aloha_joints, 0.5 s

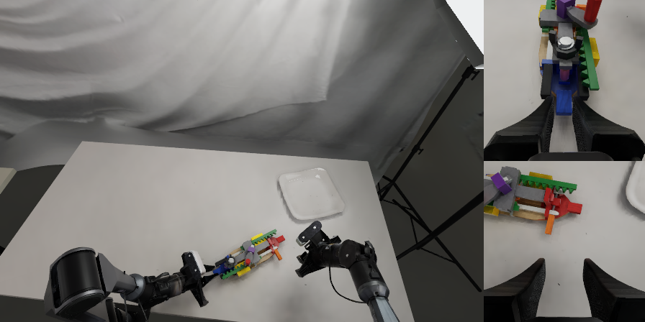R joints 1 65 -37 23 51 -55, 223 -228 145, 31 30 -90, 69 -73 -1, 39. L joints -54 96 -9 2 -46 -1, 170 56 49, 45 -67 -58, -84 -55 -1, 20. Camera -70 -37 919, 64 3 -77, 9 -100 3
[-0.949, 1.674, -0.151, 0.042, -0.796, -0.015, 0.20, 0.024, 1.140, -0.652, 0.397, 0.882, -0.952, 0.39]

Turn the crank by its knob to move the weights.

[-0.989, 1.422, -0.328, -0.044, -0.183, 0.036, 0.19, 0.024, 1.140, -0.652, 0.397, 0.882, -0.952, 0.41]
